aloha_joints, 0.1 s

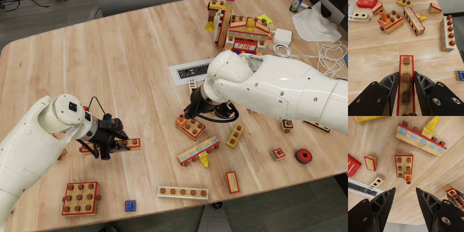R joints 12 -43 -30 -84 -85 -47 -7, 536 -194 144, 30 23 -93, -59 81 1, 45. L joints 27 -63 -21 -61 -8 18 -72, 493 42 72, -7 -50 -87, -99 13 0, 31. Camera 171 -46 744, 50 -12 -86, -24 -97 0
[0.479, -1.105, -0.365, -1.068, -0.141, 0.315, -1.256, 0.35, 0.217, -0.745, -0.532, -1.471, -1.487, -0.820, -0.119, 0.49]

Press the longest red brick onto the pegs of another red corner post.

[0.559, -0.970, -0.444, -1.239, -0.193, 0.541, -1.123, 0.00, 0.217, -0.745, -0.532, -1.471, -1.487, -0.820, -0.119, 0.49]
